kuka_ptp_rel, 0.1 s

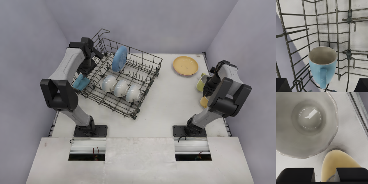R joints -28 89 63 -59 1 3, 208 -416 88, 5 -5 -100, -52 -86 2, 4. L joints -4 92 85 -70 -20 30, 299 361 192, 24 32 -92, -47 -78 -40, 36. Camera -191 10 855, 49 0 -87, 0 -100 0

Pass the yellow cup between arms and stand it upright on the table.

R: PTP_REL {A1 0.12, A2 -0.14, A3 0.47, A4 -0.63, A5 -0.10, A6 0.17}
R: GRIP(0.0)
